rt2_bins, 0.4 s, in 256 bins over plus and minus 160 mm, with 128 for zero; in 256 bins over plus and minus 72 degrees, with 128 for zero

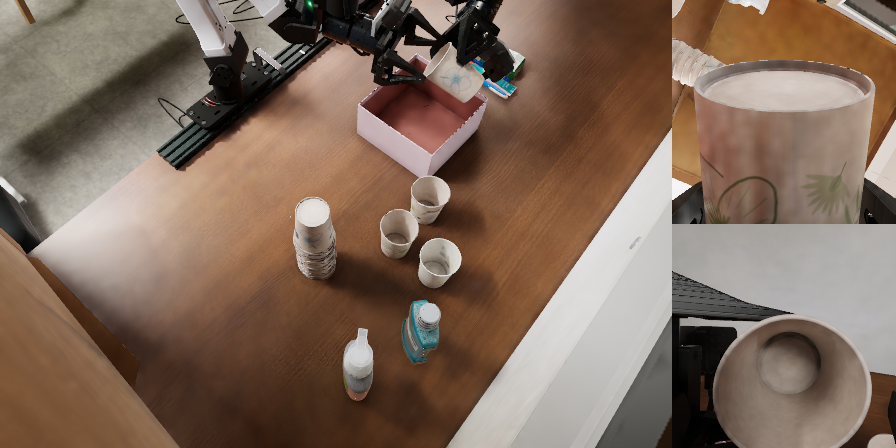R 372 -82 257, 96 25 -8, 25 -97 2, 92. L 407 -69 249, 25 -97 -2, 45 10 89, 66. Camera 665 -661 871, -30 35 -89, 76 65 0

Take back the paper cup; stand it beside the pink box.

0 128 128 128 128 128 128 10 128 128 128 128 128 128 93
